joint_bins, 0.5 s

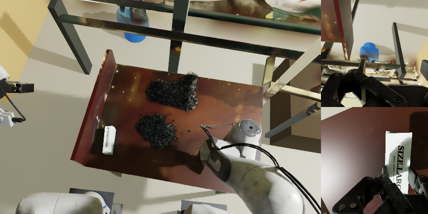R joints -10 -17 -3 -173 -3 150 14, 274 -306 87, -9 2 -100, 42 91 -2, 36. L joints 3 -49 27 -147 8 128 22, 374 455 425, 48 -1 -88, 0 100 -1, 88. Camera 62 -39 1163, 36 2 -93, 10 -99 2

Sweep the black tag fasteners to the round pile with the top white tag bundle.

125 169 125 132 125 165 125 1 128 128 128 128 128 128 128 255
